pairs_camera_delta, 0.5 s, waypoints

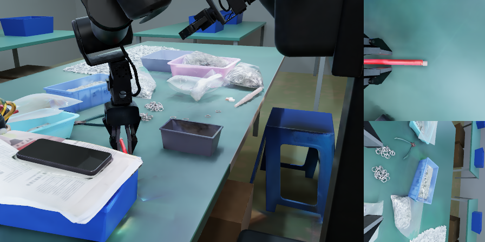R -2 -283 1161, -79 50 36, 20 -34 92, 107. L -149 71 888, 0 94 35, 95 -11 28, 24. Camera 389, 0 -94 -35

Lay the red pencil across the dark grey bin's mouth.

L: position x=+1 y=-1 z=+0 rotation rx=+0.0 ry=+0.1 rz=+0.1 grip=-1
